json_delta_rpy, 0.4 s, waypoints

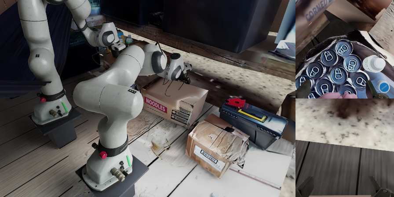R 863 -62 184, 53 8 -85, 13 -99 -1, 88. L 521 272 325, 18 -10 -98, -71 -70 -5, 88. Camera -296 -744 921, 61 56 -56, 68 -74 0

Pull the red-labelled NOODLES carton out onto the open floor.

{"right": {"position": {"x": -45.1, "y": -1.6, "z": -18.1}, "rotation": {"roll": -0.7, "pitch": 6.1, "yaw": -0.4}}, "left": {"position": {"x": 0.0, "y": 0.1, "z": -0.2}, "rotation": {"roll": 0.0, "pitch": 0.0, "yaw": -0.1}}}
